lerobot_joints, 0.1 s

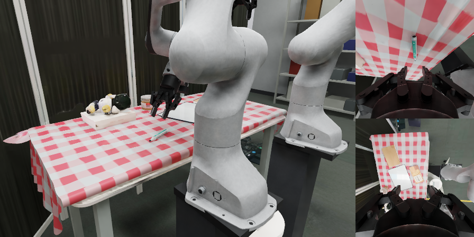R joints -1 -41 0 -133 -1 94 45, 340 -260 460, 5 -1 -100, -100 2 -5, 85. L joints 3 15 -30 -136 36 114 -26, 376 154 98, -18 58 -79, -95 -30 0, 45. Camera -323 641 378, 72 -60 -33, -64 -77 0
{"right_j1.pos": -1.1, "right_j2.pos": -41.2, "right_j3.pos": 0.1, "right_j4.pos": -133.0, "right_j5.pos": -0.7, "right_j6.pos": 94.4, "right_j7.pos": 44.9, "right_grip.pos": 100, "left_j1.pos": 3.0, "left_j2.pos": 14.9, "left_j3.pos": -30.4, "left_j4.pos": -136.1, "left_j5.pos": 36.0, "left_j6.pos": 114.1, "left_j7.pos": -26.3, "left_grip.pos": 53}

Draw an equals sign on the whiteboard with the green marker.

{"right_j1.pos": -1.0, "right_j2.pos": -40.9, "right_j3.pos": 0.1, "right_j4.pos": -132.1, "right_j5.pos": -0.6, "right_j6.pos": 93.7, "right_j7.pos": 44.8, "right_grip.pos": 100, "left_j1.pos": 2.1, "left_j2.pos": 17.3, "left_j3.pos": -29.9, "left_j4.pos": -134.6, "left_j5.pos": 36.9, "left_j6.pos": 112.9, "left_j7.pos": -27.9, "left_grip.pos": 53}
